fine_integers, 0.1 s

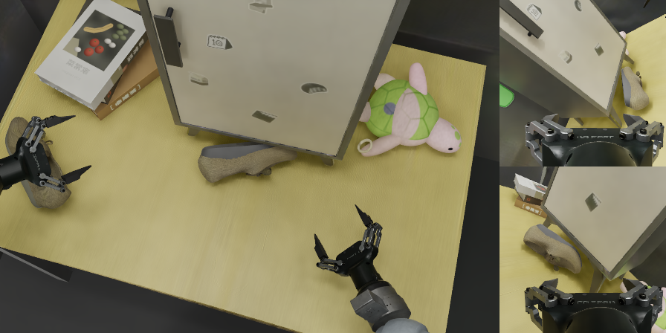R 432 -135 192, 77 51 -37, 63 -61 48, 102. L 422 367 326, 73 -56 -39, -64 -34 -69, 102. Camera 102 -41 1283, 34 9 -94, 25 -97 0
43249,-13477,19159,-21832,-13809,-17486,10180,42202,36726,32628,-18474,17379,-16712,10180

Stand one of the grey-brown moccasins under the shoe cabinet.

44535,-10188,17905,-21618,-14639,-17389,10180,42105,36073,32619,-17955,17919,-16427,10180
